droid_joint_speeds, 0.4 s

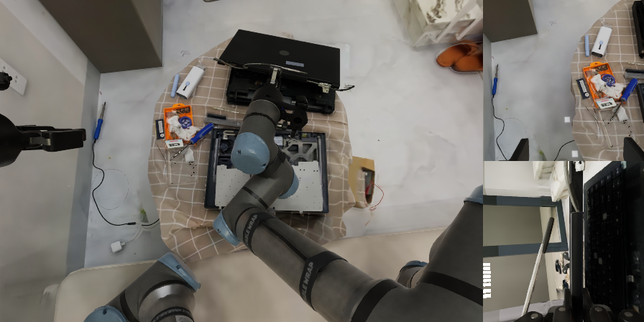R joints -37 -112 -115 5 32 127, 648 -41 140, 92 -19 -35, -35 8 -93, 13. L joints -45 -52 -110 -86 70 43, 371 354 321, 49 1 -87, -3 -100 -2, 87. Camera 199 5 728, 32 5 -95, 6 -100 -4

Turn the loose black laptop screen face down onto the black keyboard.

[0.00, -0.06, -0.01, 0.07, 0.00, 0.01, 1.00, 0.00, 0.00, 0.00, 0.00, 0.00, 0.00, 0.00]
